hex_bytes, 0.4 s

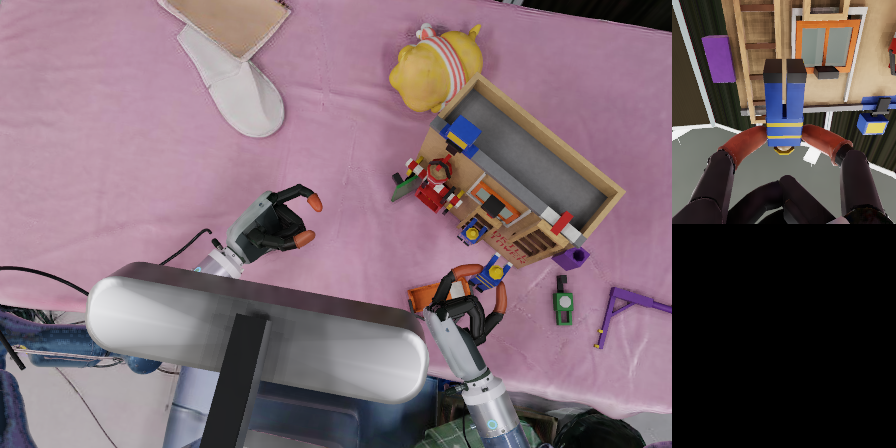R 213 855 85, 62 -13 78, -78 -2 62, 28, tips 28 103 115, 23 126 139, 4 69 73, -14 77 67, -32 79 67. L -33 889 171, 90 -42 -9, 23 30 93, 34, tips -17 92 120, -3 122 149, 7 71 81, 25 77 72, 45 80 77. Camera 1111, 0 98 18, 100 0 0

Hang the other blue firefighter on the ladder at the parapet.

82572C8F88797B97B3FFF800800800800800800800800800800800800800800800800800800800800800974800800800800800800800800800800800800800800800
